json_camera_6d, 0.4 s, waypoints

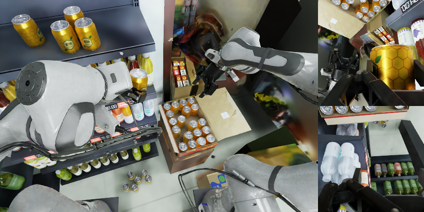R 194 -78 870, -48 62 62, 23 77 -59, 89. L -81 -57 586, 36 -7 93, -84 -46 29, 64. Camera 410, 0 -55 -84
{"right": {"position": [0.194, -0.078, 0.870], "rotation": [0.850, 0.140, 0.508, 0.228, 0.772, -0.594], "gripper": 0.089}, "left": {"position": [-0.081, -0.057, 0.586], "rotation": [-0.414, 0.883, 0.220, -0.837, -0.465, 0.288], "gripper": 0.064}}

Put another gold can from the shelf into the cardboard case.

{"right": {"position": [0.154, -0.141, 0.710], "rotation": [0.640, -0.013, 0.768, 0.585, 0.657, -0.476], "gripper": 0.089}, "left": {"position": [0.036, -0.059, 0.633], "rotation": [-0.529, 0.838, 0.135, -0.768, -0.541, 0.342], "gripper": 0.023}}
